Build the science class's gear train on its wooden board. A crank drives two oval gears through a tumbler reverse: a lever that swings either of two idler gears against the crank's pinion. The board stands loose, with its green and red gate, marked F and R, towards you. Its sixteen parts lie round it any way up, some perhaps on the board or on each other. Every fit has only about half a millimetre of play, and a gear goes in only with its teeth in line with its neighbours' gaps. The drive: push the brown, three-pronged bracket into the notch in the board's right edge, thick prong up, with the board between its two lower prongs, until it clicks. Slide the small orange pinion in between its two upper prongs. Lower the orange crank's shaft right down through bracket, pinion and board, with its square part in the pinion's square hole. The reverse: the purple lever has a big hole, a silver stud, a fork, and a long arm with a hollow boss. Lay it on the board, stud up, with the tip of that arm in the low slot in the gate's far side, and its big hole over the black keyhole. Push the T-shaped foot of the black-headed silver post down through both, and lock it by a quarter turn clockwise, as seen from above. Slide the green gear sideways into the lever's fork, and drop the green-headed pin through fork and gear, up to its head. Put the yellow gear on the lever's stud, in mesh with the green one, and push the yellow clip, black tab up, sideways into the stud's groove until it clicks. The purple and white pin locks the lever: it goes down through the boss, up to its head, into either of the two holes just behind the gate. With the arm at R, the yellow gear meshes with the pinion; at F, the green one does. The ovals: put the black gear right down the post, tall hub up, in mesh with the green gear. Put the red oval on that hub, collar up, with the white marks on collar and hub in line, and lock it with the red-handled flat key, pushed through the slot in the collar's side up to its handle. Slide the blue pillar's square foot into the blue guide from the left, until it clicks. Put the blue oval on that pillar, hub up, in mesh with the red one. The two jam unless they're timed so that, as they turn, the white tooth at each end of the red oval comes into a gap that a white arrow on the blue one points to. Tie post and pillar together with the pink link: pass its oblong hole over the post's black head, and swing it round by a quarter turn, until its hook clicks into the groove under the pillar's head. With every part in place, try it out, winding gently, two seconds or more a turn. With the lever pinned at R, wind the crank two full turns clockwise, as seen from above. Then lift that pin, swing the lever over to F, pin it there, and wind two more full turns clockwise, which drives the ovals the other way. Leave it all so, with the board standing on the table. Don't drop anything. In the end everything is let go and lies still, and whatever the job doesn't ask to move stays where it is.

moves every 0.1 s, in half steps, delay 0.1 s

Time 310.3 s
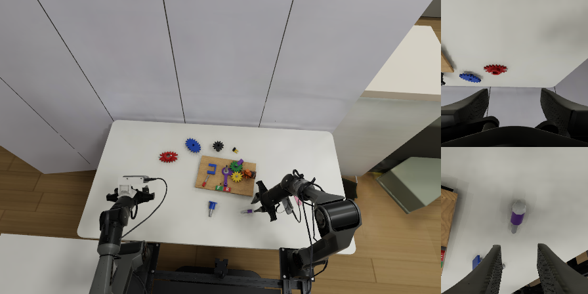C561 R536759323453588489528503404030 L420730333496574567400498496069

R500514500496518501500
R500518500498514502500
R500518498496510501500
R501516496496506499500
R503510494496504499500
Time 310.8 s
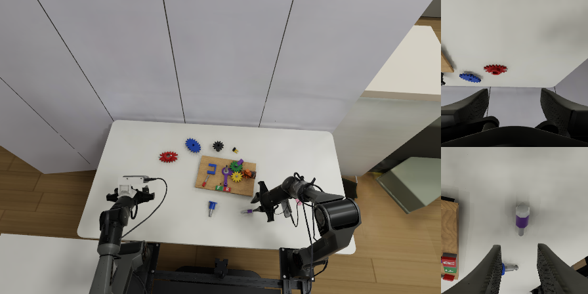C561 R535761324451587493518502402030 L420730333496574567400498496069

R505508495
R503508494
R503508492
R503506494
R503504496
hold
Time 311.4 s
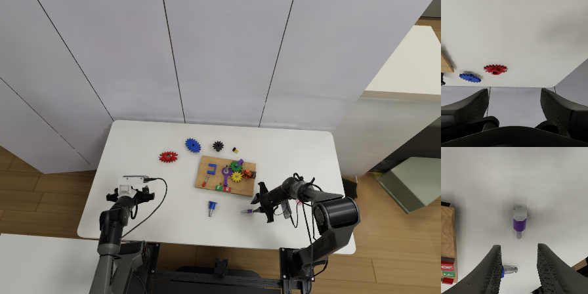C561 R535762323451587492517501401030 L420730333496574567400498496069

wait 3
R496518497
R495532493498500498500
R493538493
R490532496
R489528496
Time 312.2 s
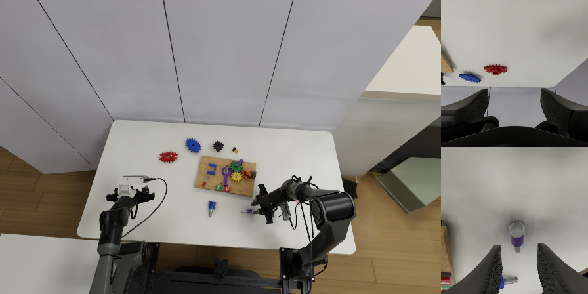C561 R536767322452587492515499401030 L420730333496574567400498496069

R488522498
R490518496
R492514497
R492512497
R490514496
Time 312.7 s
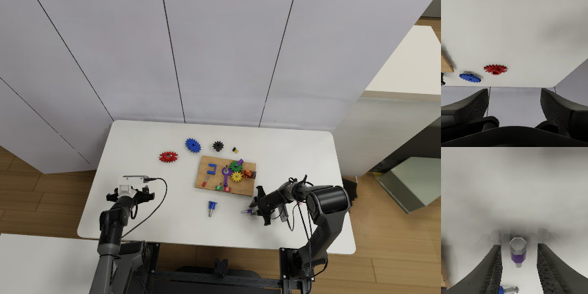C561 R534771322452587492515499401030 L420730333496574567400498496069

R490512496
R494508497
R496508497
R499508496
R501508496
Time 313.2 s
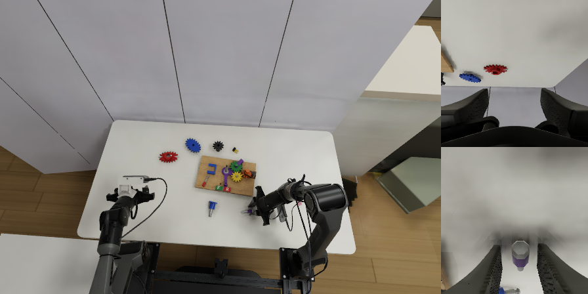C561 R533772323451587493515500401030 L420730333496574567400498496069

R501508496
R501508496
R501508496498498498470
R501508496498498498470
R502506498501498496485
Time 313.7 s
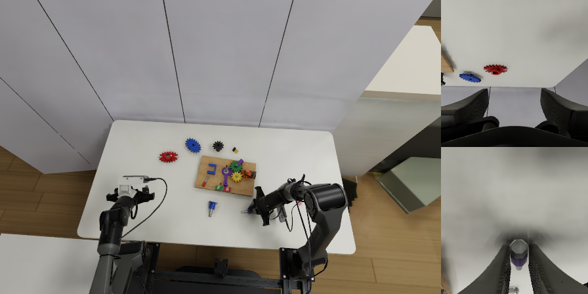C561 R533772322450586492515499401014 L420730333496574567400498496069

R502506498501498496488
R502506498500498498488
R500506498500498498488
R500506498
R502506498
R502506498
R502506498
R502506498
R502506498
R502506498
R502506498
R500478500
R500448502502500500490
R497430506512492500490
R488420508524482502490
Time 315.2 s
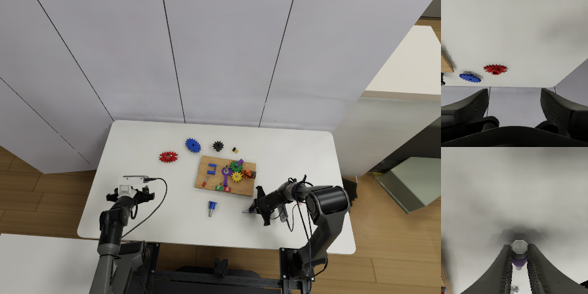C561 R534769322452587493515500401013 L420730333496574567400498496069

R482434511533474500490
R480450513537470498490
R481462515539468497490
R482468519541466495490
R485470518542464493490
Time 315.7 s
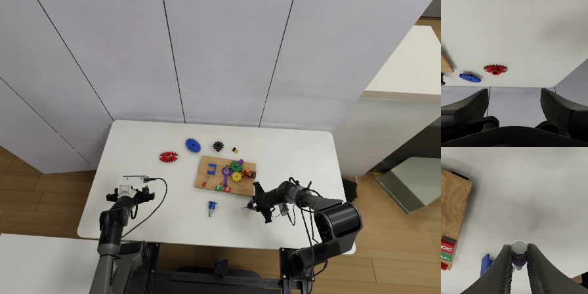C561 R531760324453588503531520407013 L420730333496574567400498496069

R483472517542464493490
R483472517542464493490
R483472517542464491490
R482470519544466491490
R482470519544466491490
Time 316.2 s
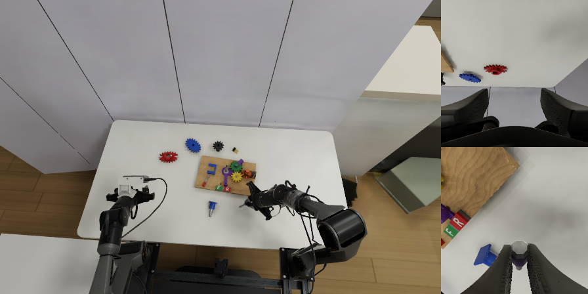C561 R528756327456588515552539424013 L420730333496574567400498496069

R482470521542466491490
R480468523542466489490
R478470525542468489490
R475470526542468489490
R468464535546476492490
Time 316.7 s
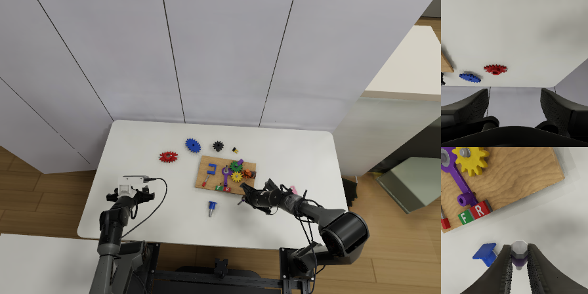C561 R525753330458586529570551450013 L420730333496574567400498496069

R461458540550482492490
R456456545554486493490
R455460547554488493490
R461468540549484488490
R466474535545478483490
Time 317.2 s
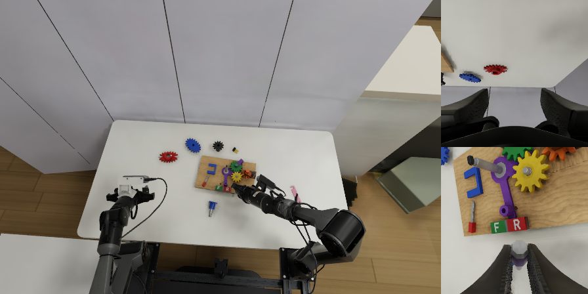C561 R518749338459576550579557477013 L420730333496574567400498496069

R471476529544474479490
R471478527543472477490
R469476527543472475490
R467478527541472475490
R467476527541472475490
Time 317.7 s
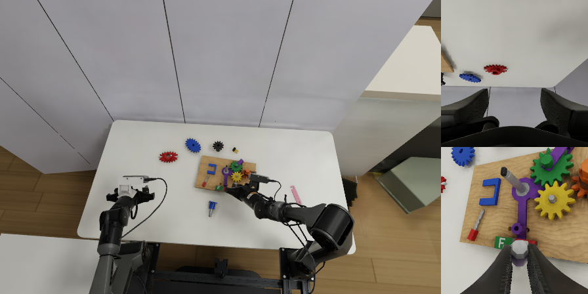C561 R515748342462568562589545505013 L420730333496574567400498496069

R467476527541474477490
R465478526541474475490
R463478526541474475490
R463480526539474472490
R463480524539474472490
